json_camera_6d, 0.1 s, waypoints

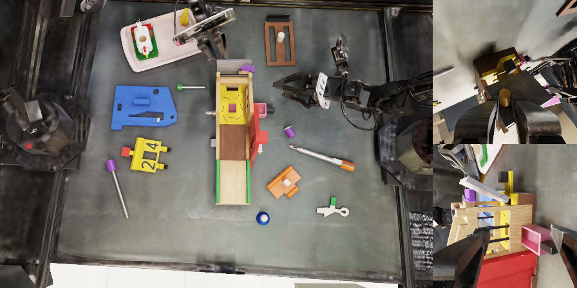R 164 -138 845, -85 -20 49, 45 20 87, 62. L 12 -203 856, 44 87 23, 86 -33 -38, 15. Camera 863, 0 -25 -97
{"right": {"position": [0.164, -0.138, 0.845], "rotation": [0.277, -0.958, 0.079, 0.453, 0.202, 0.869], "gripper": 0.062}, "left": {"position": [0.012, -0.203, 0.856], "rotation": [0.250, -0.367, 0.896, 0.865, -0.331, -0.377], "gripper": 0.015}}

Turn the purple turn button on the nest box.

{"right": {"position": [0.163, -0.138, 0.844], "rotation": [0.279, -0.957, 0.075, 0.450, 0.199, 0.871], "gripper": 0.062}, "left": {"position": [0.012, -0.197, 0.866], "rotation": [0.242, -0.365, 0.899, 0.873, -0.323, -0.366], "gripper": 0.008}}
